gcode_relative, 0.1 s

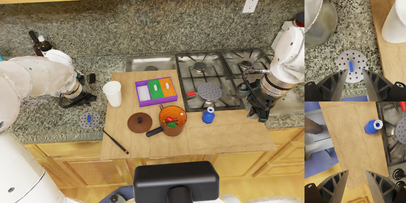R 344 -308 211, 17 1 -99, 95 -25 16, 31. L 505 317 99, 30 0 -95, -14 -99 -4, 26. Camera -21 27 722, 65 -1 -76, -4 -100 -3

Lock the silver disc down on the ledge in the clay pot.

T1 G91 G1 X0.0 Y0.0 Z0.0 A0.0 B0.0 C0.0 S30.5
T2 G91 G1 X-1.1 Y2.3 Z-8.2 A-0.2 B0.2 C1.4 S26.0
